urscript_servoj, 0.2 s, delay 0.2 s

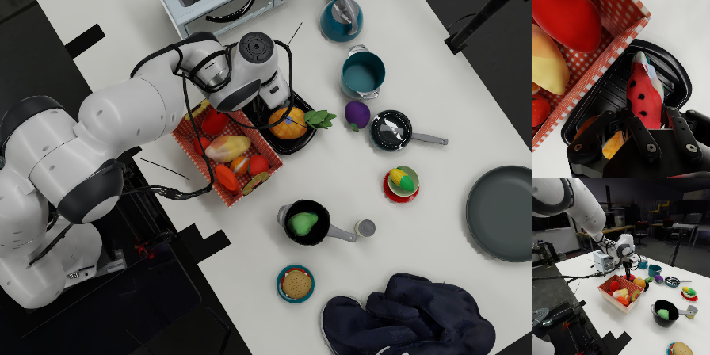R joints 6 31 0 -110 0 142 47, 627 66 57, 1 0 -100, 66 75 1, 39. Camera 440 -251 1375, 6 9 -99, 84 -55 0
servoj([0.1081, 0.5416, -0.0042, -1.9213, -0.0059, 2.4762, 0.8241])
rq_move(142)

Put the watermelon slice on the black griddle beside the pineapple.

servoj([0.1010, 0.5846, 0.0009, -1.8934, -0.0180, 2.4866, 0.7850])
rq_move(254)
